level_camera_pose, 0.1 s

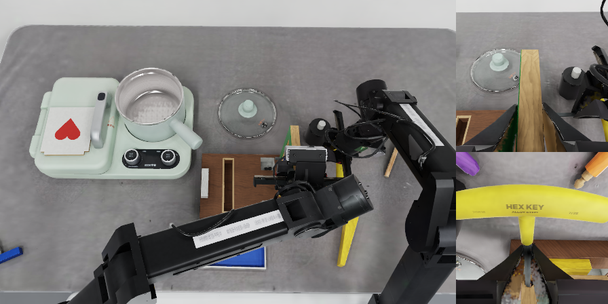R 236 780 367, -43 90 2, 0 2 -100, 6. L 151 657 309, 1 51 86, 100 -1 -1, 18. Camera 849, 2 90 44, 100 -3 0
R559695342457590502500502400006 L538664327501551586600499499018

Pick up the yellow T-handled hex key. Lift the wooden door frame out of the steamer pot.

R559695342457590502499502400000 L537664328500551586600500499000
